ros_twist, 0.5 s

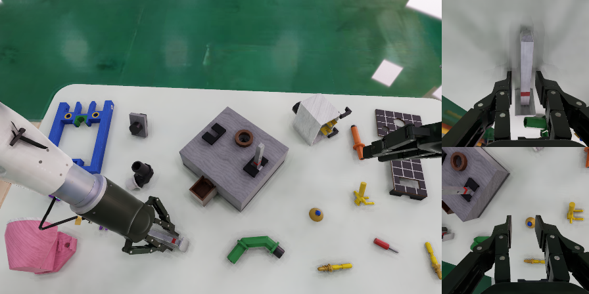R 463 -259 223, 26 36 -90, 0 -93 -37, 29. L 349 134 16, -15 -41 -90, 94 -34 0, 28. Camera 238 -3 651, 49 4 -87, 2 -100 -3

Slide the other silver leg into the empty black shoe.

right_twist: {linear: {x: 0.000, y: 0.000, z: 0.000}, angular: {x: 0.00, y: 0.00, z: 0.00}}
right_gripper: {position: 0.030}
left_twist: {linear: {x: 0.000, y: -0.002, z: 0.000}, angular: {x: -0.01, y: 0.00, z: 0.01}}
left_gripper: {position: 0.000}
